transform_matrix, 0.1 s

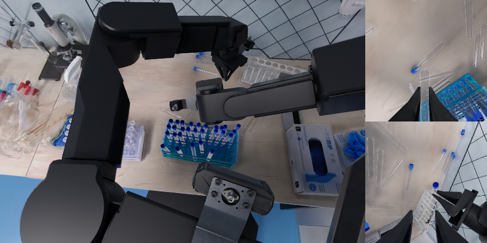R 489 84 199, 63 11 -77, 67 40 62, 29. L 623 64 124, -19 -8 -98, -52 -84 17, 10. Base. Camera 160 35 722, 39 17 -91, 34 -94 -4
right matrix: -0.378 0.675 0.634 0.489 0.908 0.404 0.112 0.084 -0.180 0.618 -0.766 0.199; gripper: 0.029
left matrix: 0.833 -0.521 -0.187 0.623 -0.541 -0.837 -0.078 0.064 -0.116 0.166 -0.979 0.124; gripper: 0.010
base: 0.000 0.000 0.000

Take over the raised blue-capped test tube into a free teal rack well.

right matrix: -0.377 0.650 0.659 0.500 0.901 0.422 0.099 0.081 -0.214 0.632 -0.745 0.196; gripper: 0.030
left matrix: 0.853 -0.473 -0.222 0.618 -0.498 -0.864 -0.070 0.062 -0.158 0.170 -0.973 0.127; gripper: 0.000
